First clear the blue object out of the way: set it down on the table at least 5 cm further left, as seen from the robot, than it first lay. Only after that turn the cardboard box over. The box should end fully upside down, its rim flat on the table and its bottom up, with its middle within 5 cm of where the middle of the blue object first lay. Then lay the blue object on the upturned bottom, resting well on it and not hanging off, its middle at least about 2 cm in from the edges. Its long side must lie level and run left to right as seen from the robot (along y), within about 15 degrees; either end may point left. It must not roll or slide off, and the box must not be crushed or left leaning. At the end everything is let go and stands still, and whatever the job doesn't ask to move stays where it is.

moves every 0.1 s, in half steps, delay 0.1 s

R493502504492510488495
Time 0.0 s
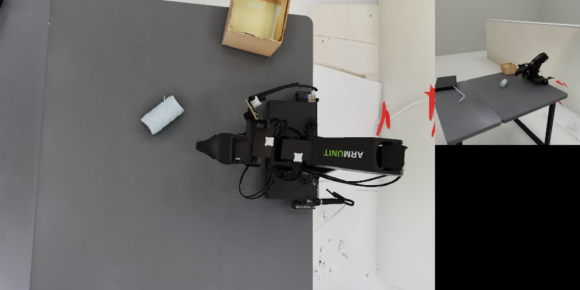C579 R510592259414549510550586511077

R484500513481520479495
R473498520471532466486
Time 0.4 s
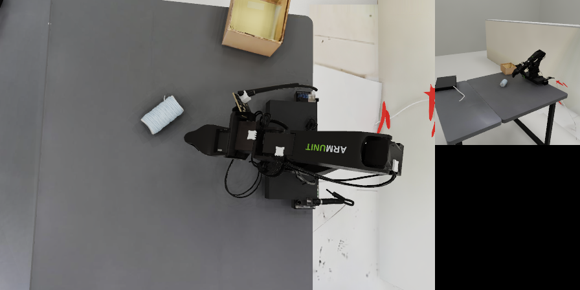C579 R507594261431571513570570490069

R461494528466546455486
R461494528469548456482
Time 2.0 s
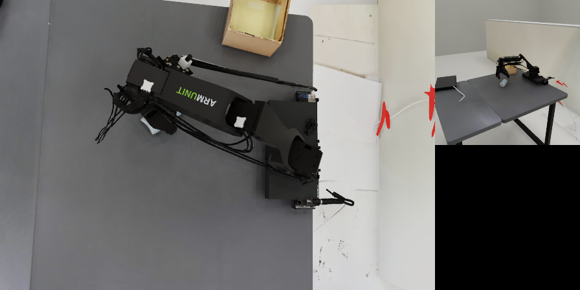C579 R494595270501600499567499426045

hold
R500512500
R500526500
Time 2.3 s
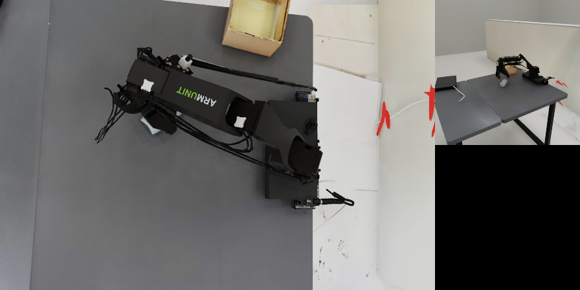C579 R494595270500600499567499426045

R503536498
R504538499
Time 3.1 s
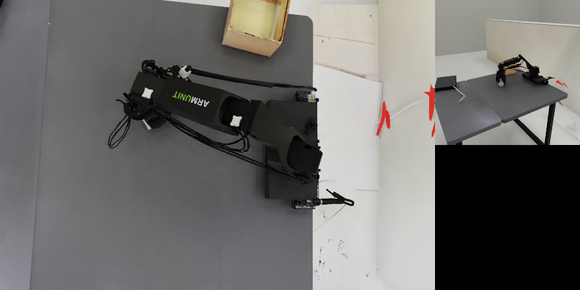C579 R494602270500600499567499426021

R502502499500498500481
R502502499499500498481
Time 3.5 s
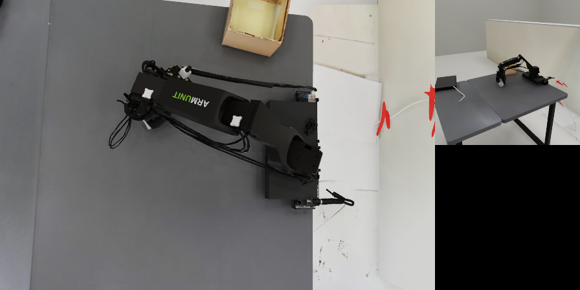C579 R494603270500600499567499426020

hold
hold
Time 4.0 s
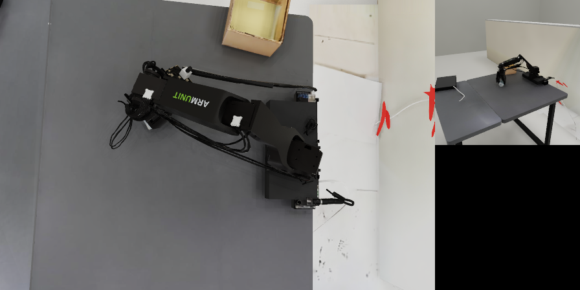C579 R494603270500600499567499426020

R501472461500466500490
R500476445501452502490
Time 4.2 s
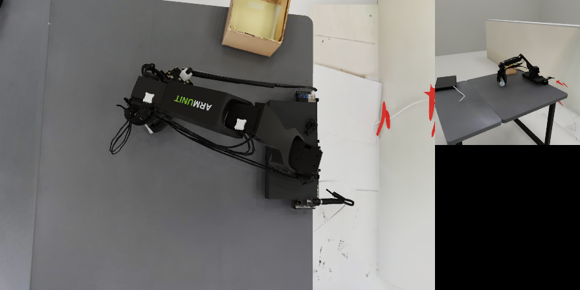C579 R495600267501600499571498430020

R502486437500446500490
R504494436500446500490
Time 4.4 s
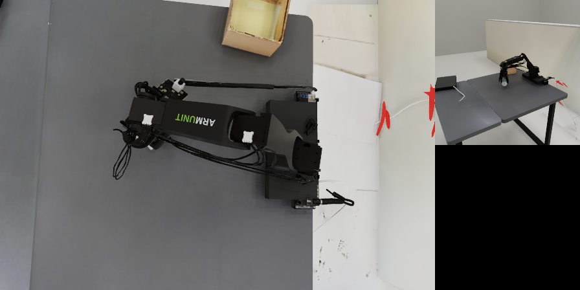C579 R495598261501600499583499444020

R503502443501450502490
R502504448501454502490
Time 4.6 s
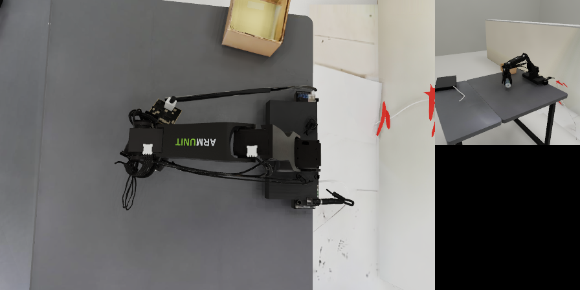C579 R495598256502600499590498457020

R501508454501460502490
R497510459499464503490
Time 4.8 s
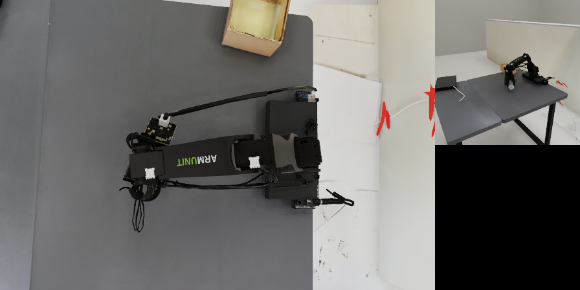C579 R496599249503600500597497476020

R498516468499472503490
R497516473499476506490
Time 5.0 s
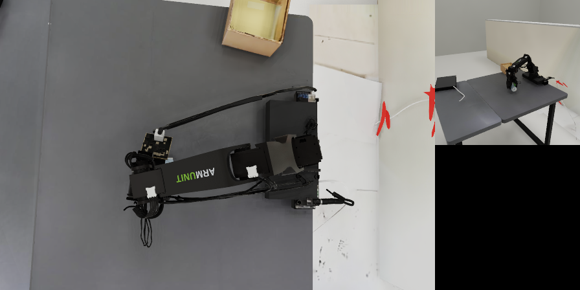C579 R496600246504600501599496487020

R498514482499484503490
R498512489499490503490
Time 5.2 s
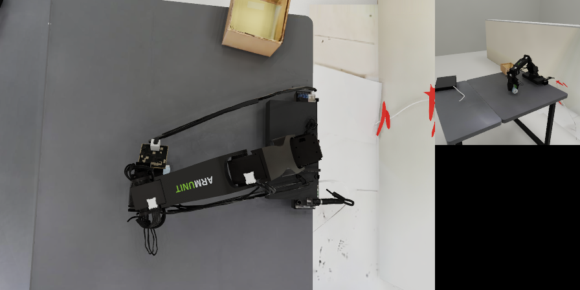C579 R496602243502600501600498494020

R496506493499494503490
R498504497
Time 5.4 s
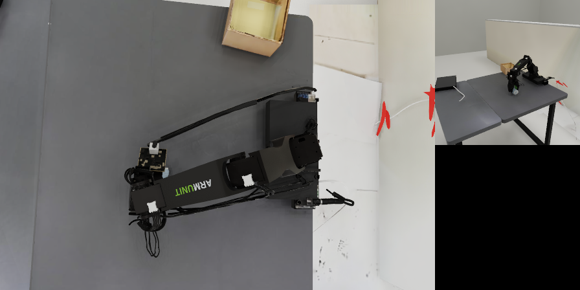C579 R496603243501600500600499496020

hold
hold
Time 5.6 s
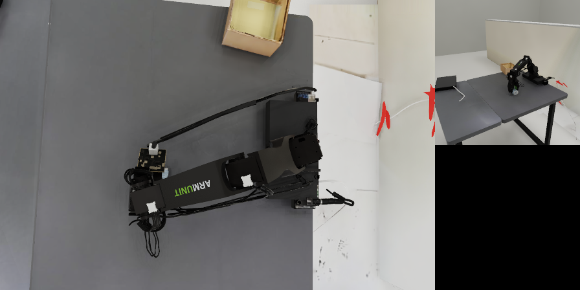C579 R496603242501600500600499496020

hold
R499502498500496500514
R499500498500496500509
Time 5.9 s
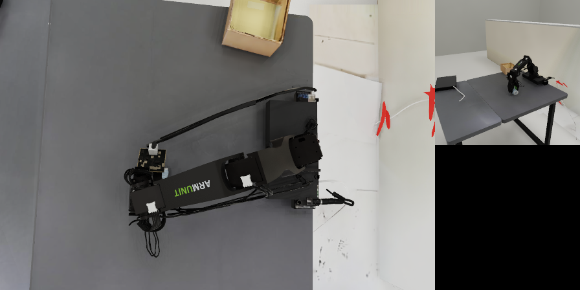C579 R496603242501600500600499497020

R499500498500498500507
hold
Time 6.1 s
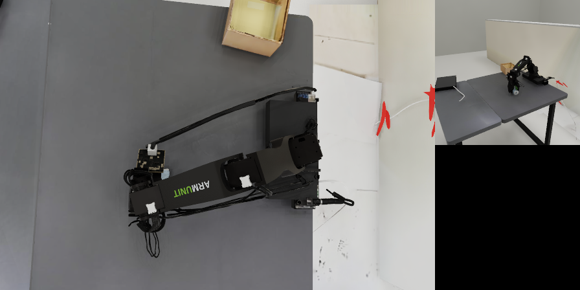C579 R496603242501600501600499498026

hold
hold
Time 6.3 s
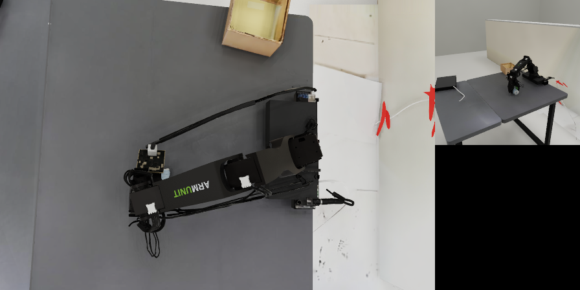C579 R496603242501600501600499498028

hold
R493496500498502501509
R488494500499504503509
R493470504499504503507
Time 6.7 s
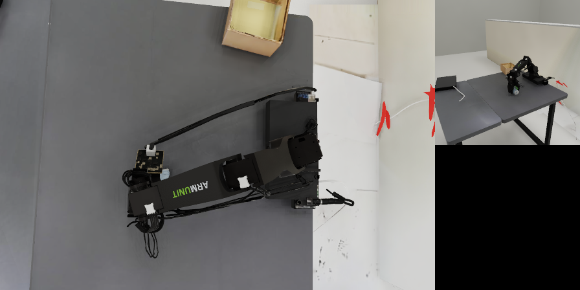C579 R495603242501600500600499498031

R502448511500506500500
R515428533499522503500
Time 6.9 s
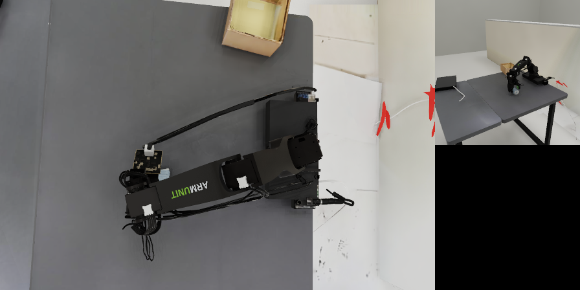C579 R496600242503600501600497498035

R529418555498538504500
R546442578498558501500
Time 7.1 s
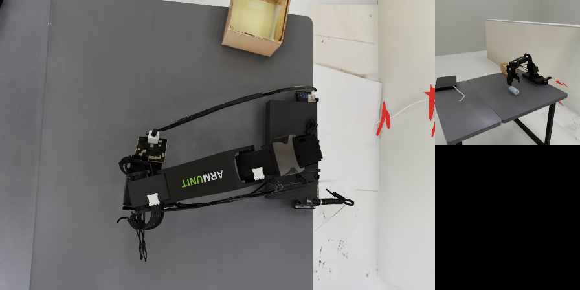C579 R497592246500600500599500489035

R556468590499574498500
R559488588498584494500
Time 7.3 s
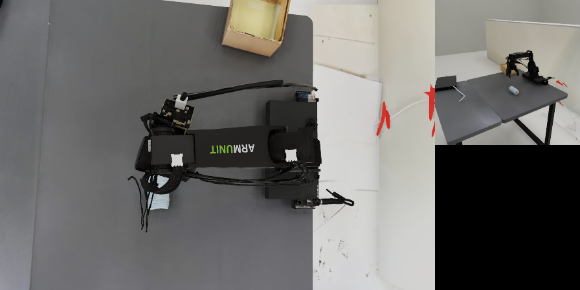C579 R501586255499600500594501467035

R556498583498588497500
R554506579498590497500
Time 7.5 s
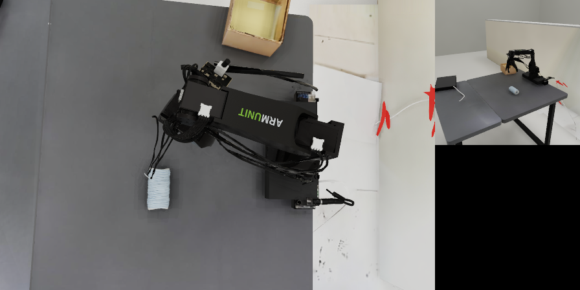C579 R507585265500600499579499439035

R550508577498592501500
R552510583501590502500
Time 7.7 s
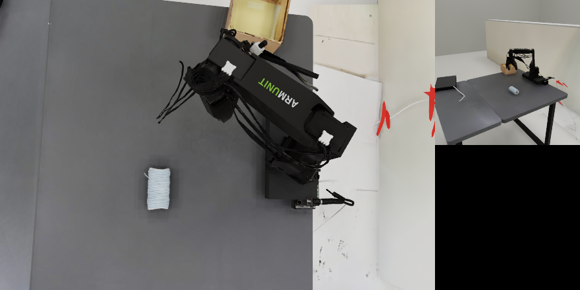C579 R513586273501600498555498417035

R553510589501588502500
R548506585503574501500
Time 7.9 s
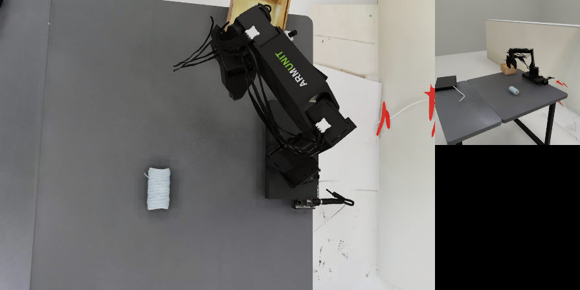C579 R517587280501600496532496405035

R545502580504562502500
R534498559506542501500
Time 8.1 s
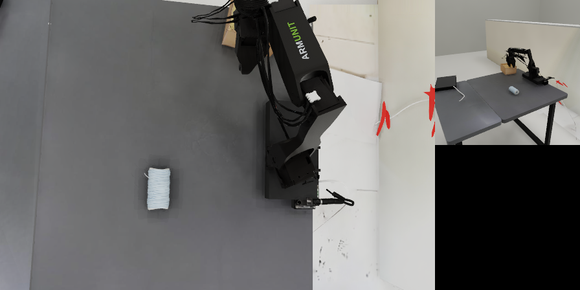C579 R523588291499600496501496400035

R523494542508524502500
R511494521506512501500
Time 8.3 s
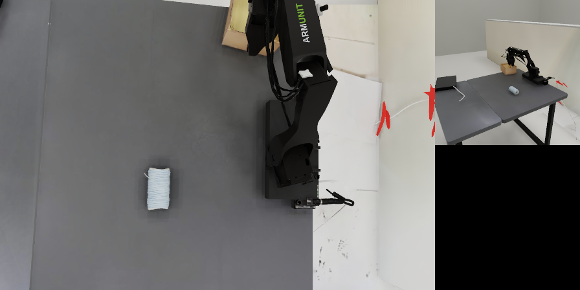C579 R526588296499600497489497401035

R503496508506506501500
R503496501
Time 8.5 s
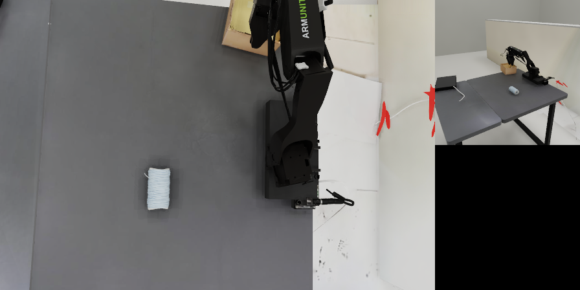C579 R527588298498600499486499401035

R503498501
hold
R502510499
R502524499
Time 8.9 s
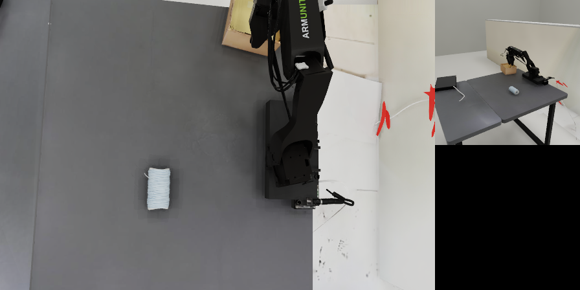C579 R527588298498600499486499401035

R501538494
R499544491
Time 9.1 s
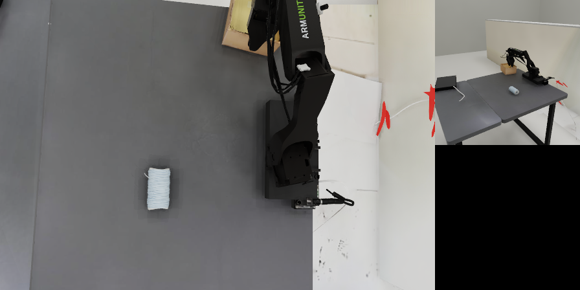C579 R527590298498600500486500401035

R500540488494502499493
R500532486494502499493
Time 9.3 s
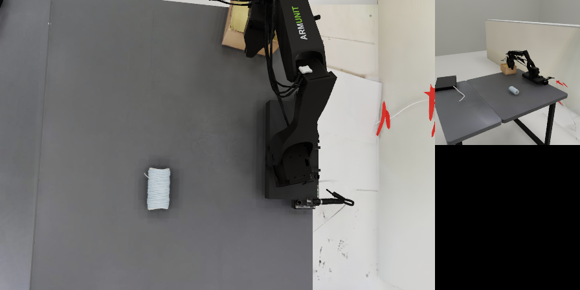C579 R527596297498600499485499401035

R501520490497500499492
R500514493500500500495
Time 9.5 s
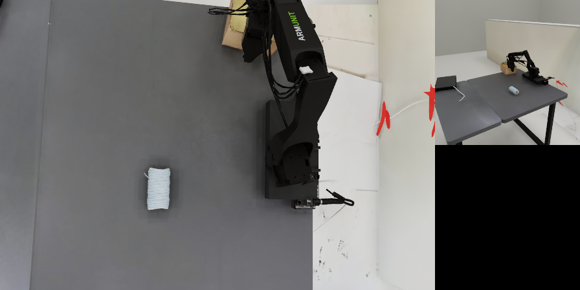C579 R527599296499600498484497401031

R499506498503500501471
R501502497500500500472
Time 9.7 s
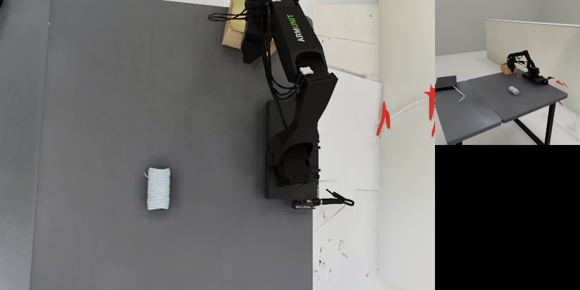C579 R527600296499600498484498401025

R500500500500502500479
R500500500500502500495
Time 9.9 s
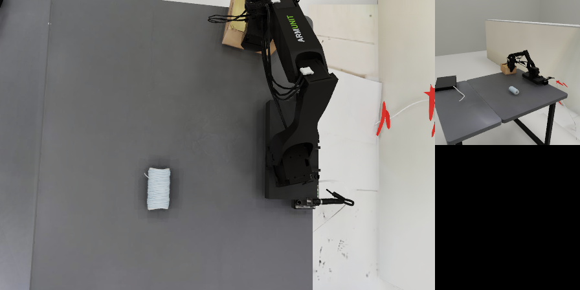C579 R527600296499600498484498401005

hold
hold
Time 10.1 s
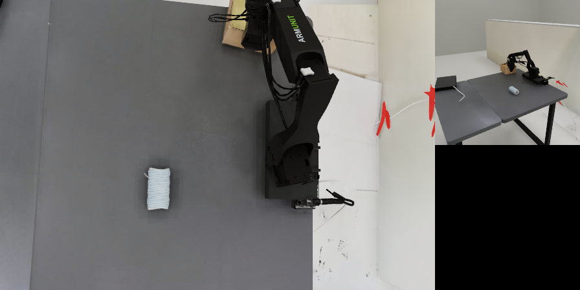C579 R527600296498600499483498401005

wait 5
R495482496508510502497
R489462490515520505497
R482460483528532510497
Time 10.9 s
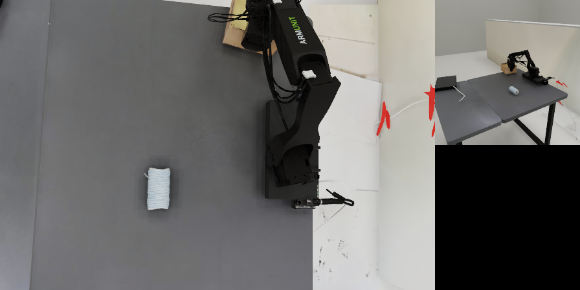C579 R527598295498600501477501403005

R475464480535542518497
R475474473531544525497
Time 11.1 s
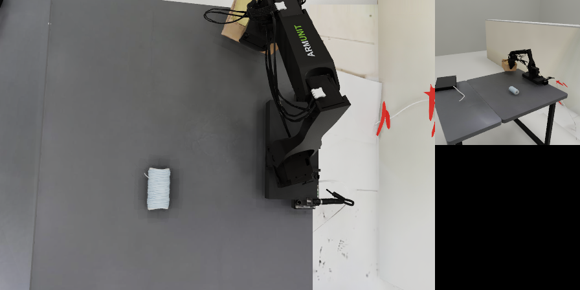C579 R524593294494599514463511408004

R474478474531542533497
R473480473527540537497
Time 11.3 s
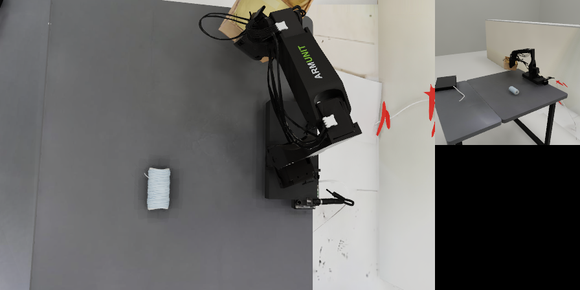C579 R522590291488595527446516418004

R473480473522538545497
R474480474520532549497
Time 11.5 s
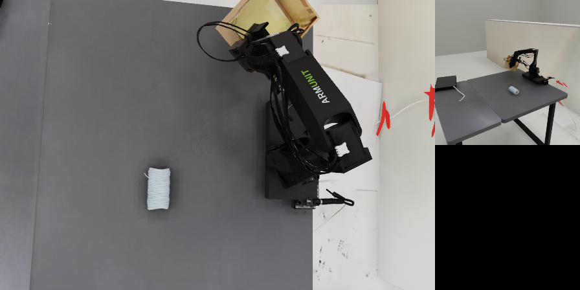C579 R519588288479590538431514429004

R474480474516528554497
R474476474509526558497
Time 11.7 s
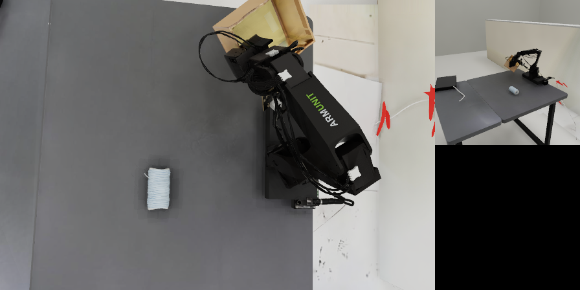C579 R516586286468582548420504440004

R475472476503520560497
R473464477499516560497
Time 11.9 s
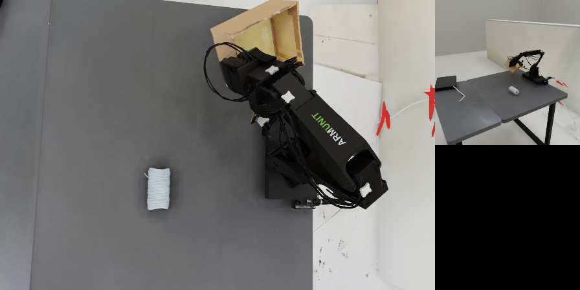C579 R513584283457573553415487448004

R473458477494512564497
R475456476490508566497
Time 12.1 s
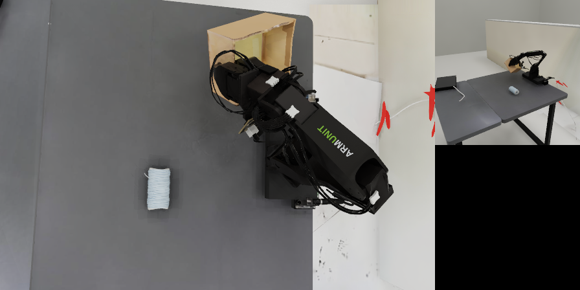C579 R510580280445564554417467455004

R475458476485504565497
R476464478481500562497
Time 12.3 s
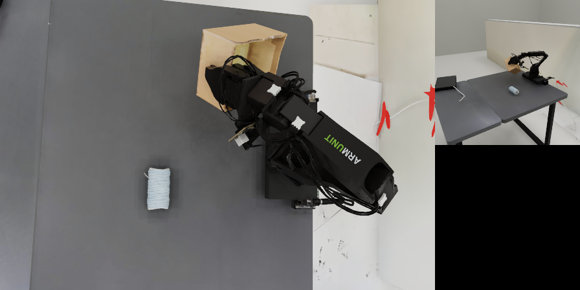C579 R508576278433552553426445461004

R478470476477496560497
R479482475472494559497
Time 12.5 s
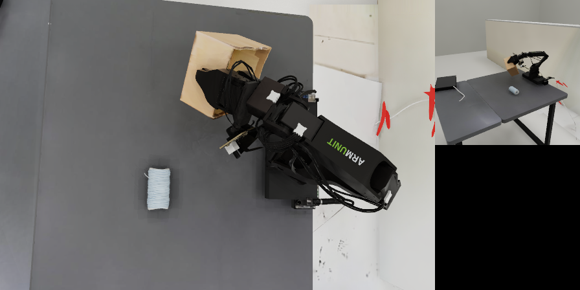C579 R505573276423540550441427466004

R480490477469492558497
R481504479469488551497
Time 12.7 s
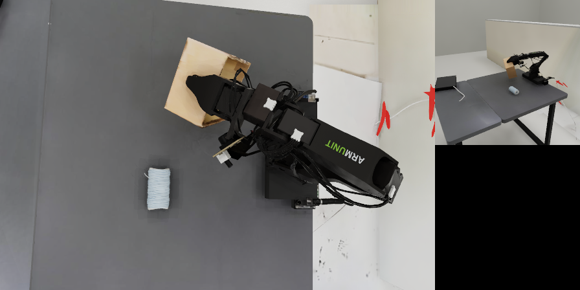C579 R503571273415527545460412475004

R481516479469486544497
R486524483473488532497
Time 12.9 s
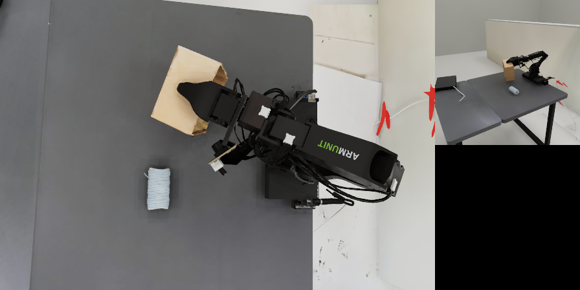C579 R501571271409513539480403484004

R490524488479490526497
R492520491486492519497
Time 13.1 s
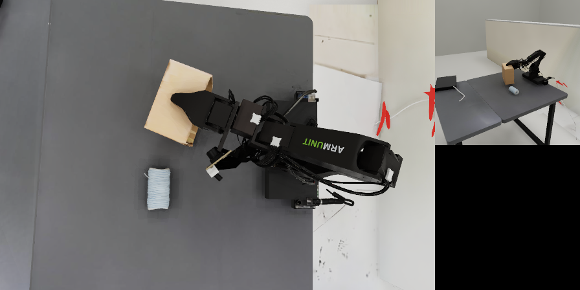C579 R499574269406506534491401493004

R496520493490494511497
R498510497496496505497
